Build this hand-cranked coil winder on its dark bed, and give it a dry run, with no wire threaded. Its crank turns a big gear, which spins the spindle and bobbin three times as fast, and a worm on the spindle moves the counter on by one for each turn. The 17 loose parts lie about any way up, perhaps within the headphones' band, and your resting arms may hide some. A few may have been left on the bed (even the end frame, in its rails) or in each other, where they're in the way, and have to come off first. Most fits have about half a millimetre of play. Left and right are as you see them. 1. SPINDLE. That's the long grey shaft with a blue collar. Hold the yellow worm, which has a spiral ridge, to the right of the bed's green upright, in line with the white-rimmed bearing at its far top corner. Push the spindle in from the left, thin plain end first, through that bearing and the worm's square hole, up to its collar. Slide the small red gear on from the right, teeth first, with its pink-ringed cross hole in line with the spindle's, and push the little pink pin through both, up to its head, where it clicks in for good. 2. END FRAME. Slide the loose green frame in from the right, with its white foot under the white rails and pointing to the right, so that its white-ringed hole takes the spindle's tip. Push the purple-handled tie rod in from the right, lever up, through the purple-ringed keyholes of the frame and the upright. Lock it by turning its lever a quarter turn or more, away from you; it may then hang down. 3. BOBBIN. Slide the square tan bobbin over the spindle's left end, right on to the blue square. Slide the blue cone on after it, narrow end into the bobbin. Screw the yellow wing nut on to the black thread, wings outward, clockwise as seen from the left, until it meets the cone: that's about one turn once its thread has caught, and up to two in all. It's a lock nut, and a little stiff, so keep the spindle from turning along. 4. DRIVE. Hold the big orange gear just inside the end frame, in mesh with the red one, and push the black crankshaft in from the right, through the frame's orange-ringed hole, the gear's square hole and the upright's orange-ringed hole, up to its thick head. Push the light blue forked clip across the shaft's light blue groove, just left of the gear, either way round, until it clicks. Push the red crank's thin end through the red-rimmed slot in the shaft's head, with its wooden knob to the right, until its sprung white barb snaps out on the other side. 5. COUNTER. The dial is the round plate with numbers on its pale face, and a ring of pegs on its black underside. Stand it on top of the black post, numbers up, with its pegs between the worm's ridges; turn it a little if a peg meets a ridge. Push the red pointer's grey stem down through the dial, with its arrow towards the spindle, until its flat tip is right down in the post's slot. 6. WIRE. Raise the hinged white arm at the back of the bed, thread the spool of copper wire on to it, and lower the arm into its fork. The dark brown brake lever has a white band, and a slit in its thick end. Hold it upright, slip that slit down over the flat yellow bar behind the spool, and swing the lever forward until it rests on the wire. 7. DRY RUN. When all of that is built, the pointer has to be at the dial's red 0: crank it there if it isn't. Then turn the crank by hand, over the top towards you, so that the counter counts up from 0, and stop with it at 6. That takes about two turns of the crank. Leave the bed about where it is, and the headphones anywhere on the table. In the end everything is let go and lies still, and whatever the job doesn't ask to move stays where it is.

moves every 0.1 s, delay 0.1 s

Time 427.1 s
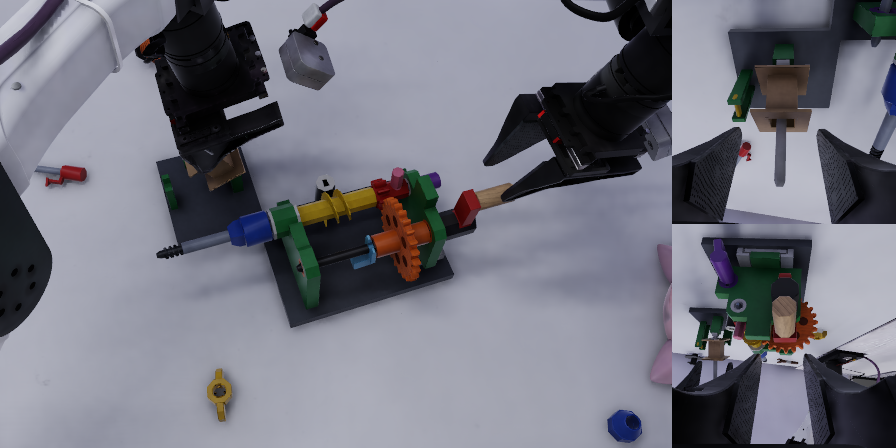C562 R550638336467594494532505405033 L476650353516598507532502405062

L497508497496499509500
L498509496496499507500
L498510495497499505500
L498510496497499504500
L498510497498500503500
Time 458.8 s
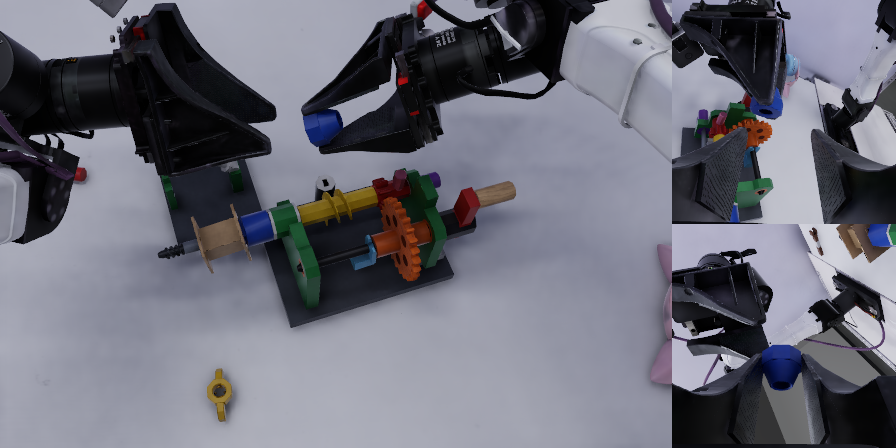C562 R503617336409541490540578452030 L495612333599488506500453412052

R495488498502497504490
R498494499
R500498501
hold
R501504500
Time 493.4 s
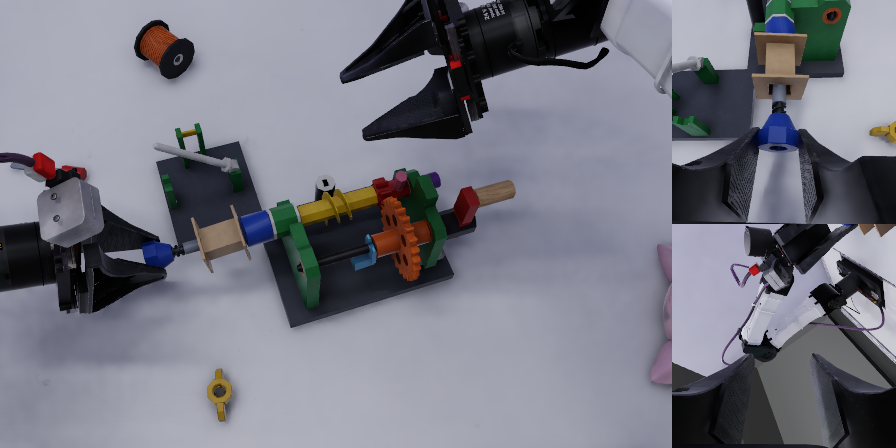C562 R511610336408537487538581455045 L468654323591526532532502405030

L511500504
L510500503
L510500503
L510500503
L511500503502500500490
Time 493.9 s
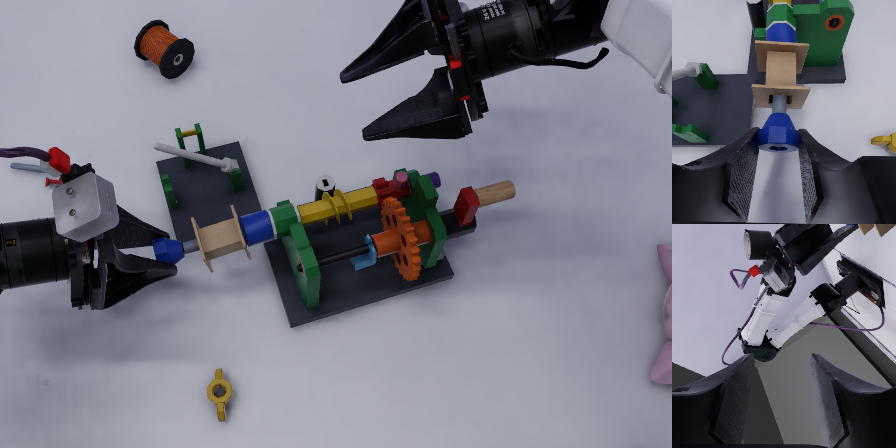C562 R511610336408537487538581455045 L470654324591527532533501406030

L511500504
L510500504
L510500504503500500490
L510499504
L511499504
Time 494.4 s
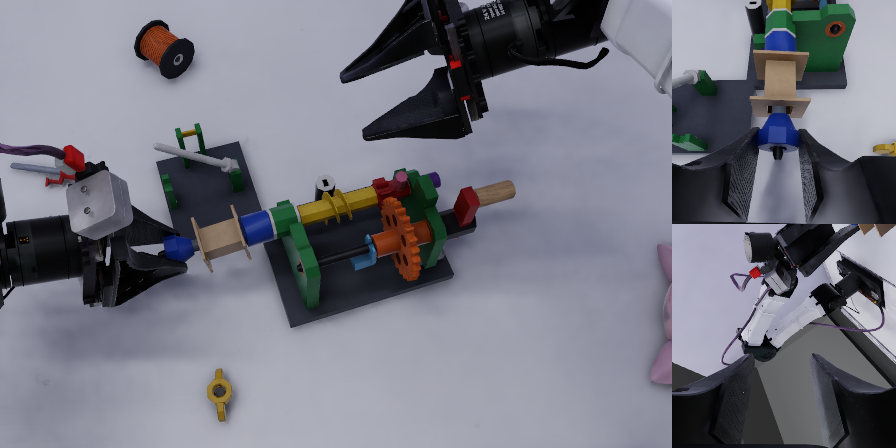C562 R511610336408537487538581455045 L473654324591527533533502406030

L509499503
L507499503
L505499502
L505499502
L505499502
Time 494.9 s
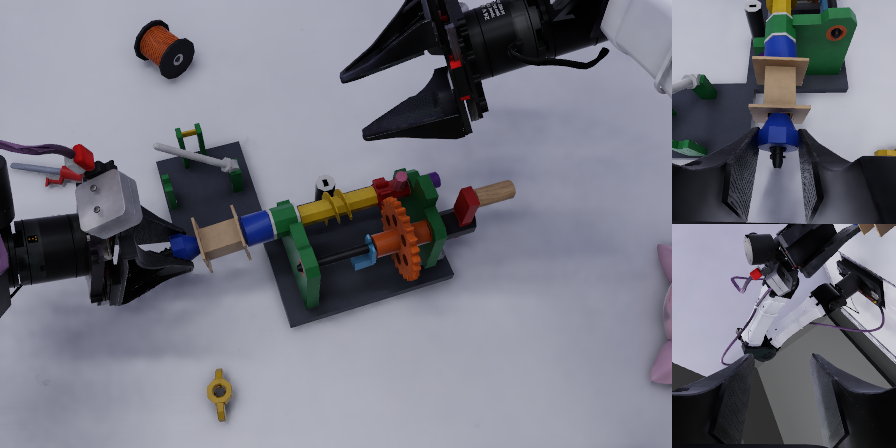C562 R511610336408537487538581455045 L474654325590527533534503406030

L505499502
L504499502
L502500501
hold
hold
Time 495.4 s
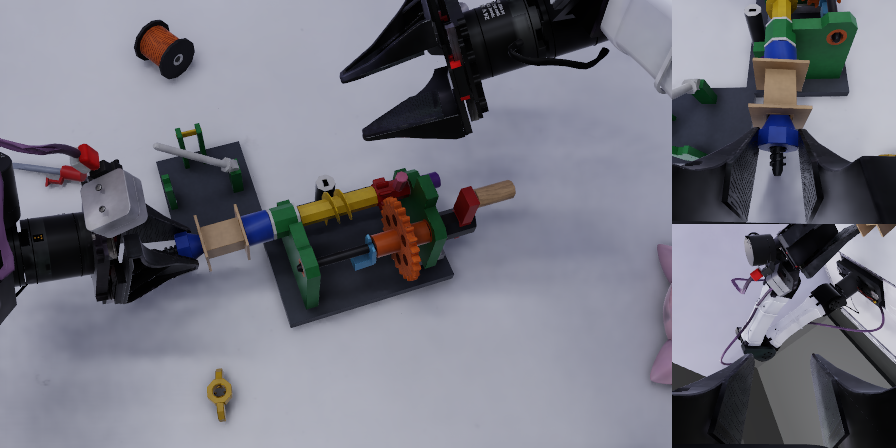C562 R511610336408537487538581455045 L475654325591527533533503406030

hold
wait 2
L501500500
L502499501
L503499501499500501490
L504499501
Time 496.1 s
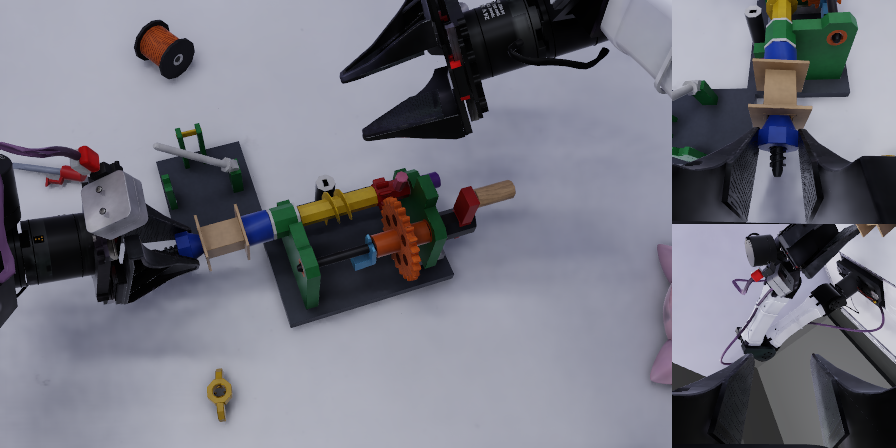C562 R511610336408537487538581455045 L475654325591526533533504406030

L505498501
L505497501499501501490
L500500500500500500490
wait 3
L500500500500500500514
L500500500500500500513
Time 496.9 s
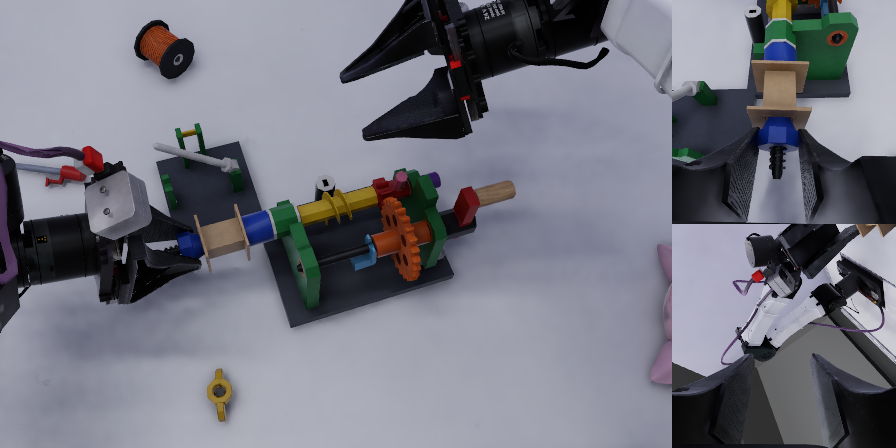C562 R511610336408537487538581455045 L476655325590527534534504406030

L500500500500500500512
L499502500
L497504500497498501500
L497504500497498501500
L497504500497498501500
L497504500498498501500
L497504500
